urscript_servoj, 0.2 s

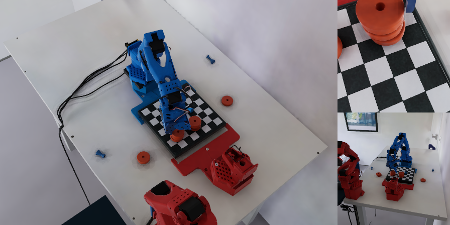R joints 17 23 8 56 86, 222 -59 68, 6 0 -100, -42 -91 -2, 43. Camera 630 -405 931, -45 35 -82, 60 80 1
servoj([0.2967, 0.4084, 0.1360, 0.9843, 1.5053])
rq_move(127)

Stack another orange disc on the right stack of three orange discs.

servoj([0.4097, 0.4521, -0.0382, 1.1057, 1.5084])
rq_move(124)
